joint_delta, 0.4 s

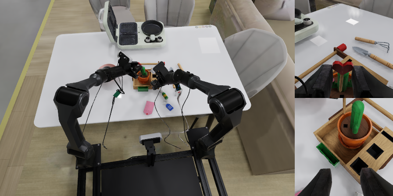R joints 26 92 -55 42 20 -54, 358 -76 122, 48 47 -74, 69 -73 -2, 33. L joints -18 107 -65 71 -33 -56, 437 18 163, 55 -74 -39, -80 -60 1, 22. Camera -188 3 885, 50 -3 -87, -7 -100 -1

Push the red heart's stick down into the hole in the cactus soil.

R500500500500500500501 L497519511457489548493
